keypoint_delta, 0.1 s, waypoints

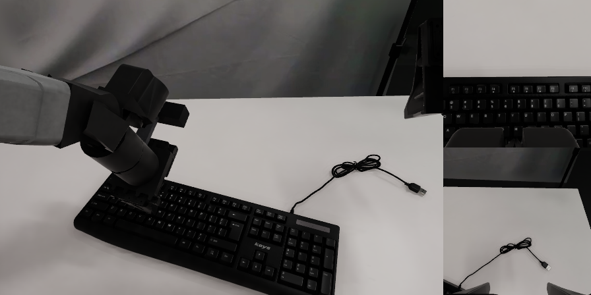R 281 230 320, 0 66 75, 100 -2 2, 74. L -125 407 299, 15 91 38, 94 -1 -34, 0. Camera 459, -1 67 74, 100 2 0

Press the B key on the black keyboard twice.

R500500500 L495510495494506491494505491
